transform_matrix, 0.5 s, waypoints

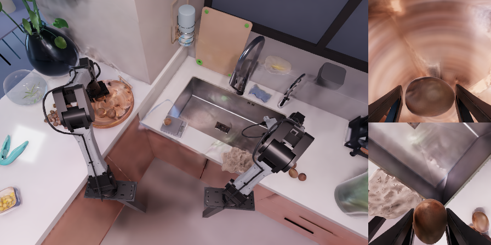R 279 -445 142, 19 4 -98, 26 -97 1, 39. L 445 408 171, 15 10 -98, 57 -82 0, 65. Camera -141 -50 1094, 46 1 -89, 7 -100 2
right matrix: 0.947 0.257 0.194 0.279 0.255 -0.966 0.038 -0.445 0.198 0.014 -0.980 0.142; gripper: 0.039
left matrix: 0.806 0.574 0.145 0.445 0.565 -0.819 0.097 0.408 0.175 0.004 -0.985 0.171; gripper: 0.065

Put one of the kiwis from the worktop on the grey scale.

right matrix: 0.893 0.418 0.168 0.321 0.414 -0.908 0.059 -0.251 0.177 0.017 -0.984 0.141; gripper: 0.036
left matrix: 0.806 0.574 0.146 0.445 0.566 -0.819 0.097 0.408 0.175 0.004 -0.985 0.171; gripper: 0.066
